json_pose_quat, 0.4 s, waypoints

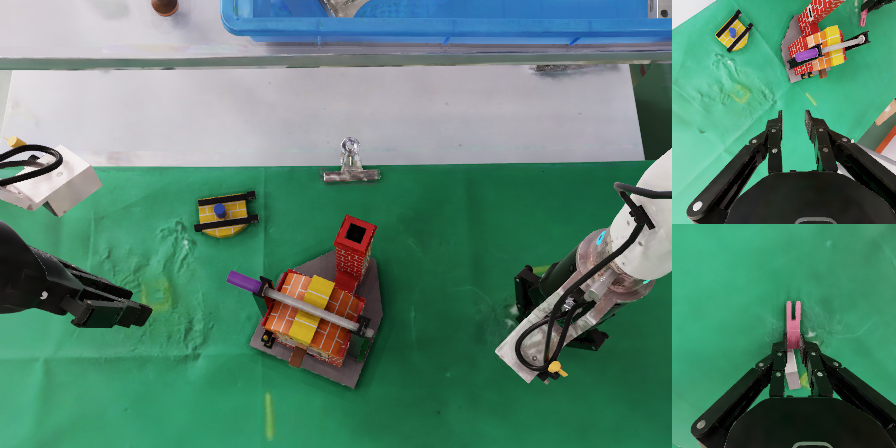R 425 -225 16, -7 7 -100, 68 73 1, 15. L 402 216 200, 1 -45 -90, -57 -74 36, 29. Camera 249 10 891, 33 1 -94, 2 -100 0
{"right": {"position": [0.425, -0.225, 0.016], "rotation": [0.045, -0.367, -0.929, -0.020], "gripper": 0.015}, "left": {"position": [0.402, 0.216, 0.200], "rotation": [0.217, 0.930, -0.287, 0.073], "gripper": 0.029}}

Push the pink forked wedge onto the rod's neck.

{"right": {"position": [0.424, -0.210, 0.057], "rotation": [0.071, -0.517, -0.851, -0.064], "gripper": 0.000}, "left": {"position": [0.402, 0.215, 0.200], "rotation": [0.216, 0.930, -0.287, 0.073], "gripper": 0.030}}
